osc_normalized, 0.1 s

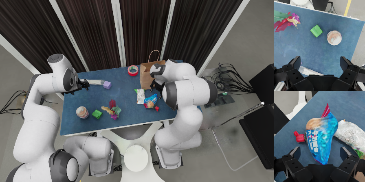R 396 -208 108, -33 35 -88, 75 66 -2, 85. L 354 320 350, 0 0 -100, -24 97 0, 84. Camera -133 -22 1202, 47 -3 -88, -9 -100 -2

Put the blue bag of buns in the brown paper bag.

[-0.003, 0.005, -0.026, -0.004, -0.002, -0.004, -1.00, 0.000, 0.000, 0.000, 0.000, 0.000, 0.000, -0.97]
